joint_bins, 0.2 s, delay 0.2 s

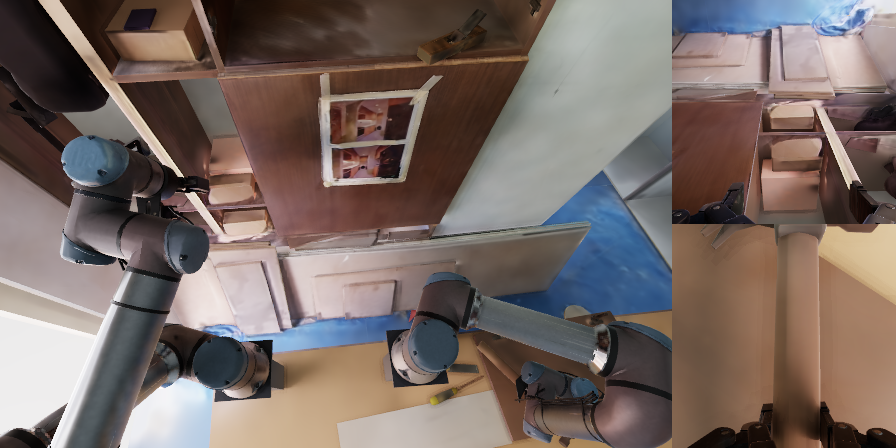R joints -28 -14 103 -179 -90 -155, -130 -779 74, 0 1 -100, -61 80 0, 38. L joints 72 -126 113 -103 -81 -15, 377 324 868, 47 1 -88, 1 100 2, 87. Camera -101 -26 1489, 49 -2 -87, -7 -100 -2

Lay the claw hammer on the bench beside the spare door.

125 124 127 132 129 121 0 128 128 128 128 128 128 255
